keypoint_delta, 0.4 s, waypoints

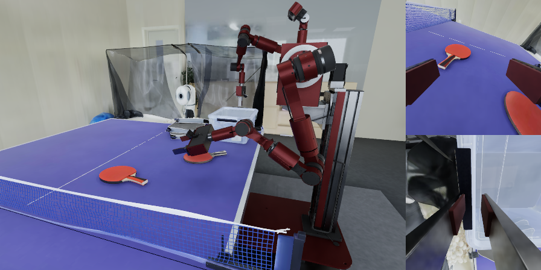R 301 271 1747, -2 100 -6, -38 -7 -92, 22. L -101 319 905, -88 34 32, 23 -28 93, 92. Camera 482, 0 29 96, 100 0 0

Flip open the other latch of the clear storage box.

R500504500498499497501500505 L499498498500500500500500500
